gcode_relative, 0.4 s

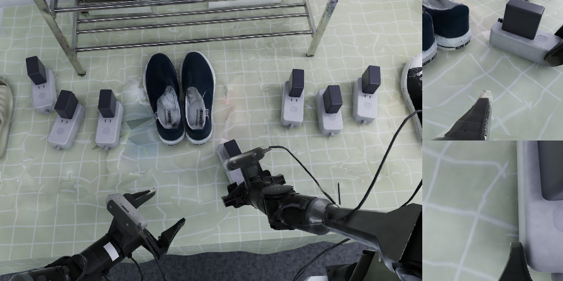R 228 -99 27, 44 15 -88, 31 -95 0, 51. L 166 78 111, 59 -70 -40, -74 -67 7, 85. Camera -3 -6 854, 39 -2 -92, -7 -100 0

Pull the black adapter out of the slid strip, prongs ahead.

T1 G91 G1 X-42.6 Y15.4 Z-0.8 A0.0 B0.0 C10.1 S48.1
T2 G91 G1 X-0.6 Y-48.8 Z-22.0 A0.8 B-3.1 C-3.1 S84.4
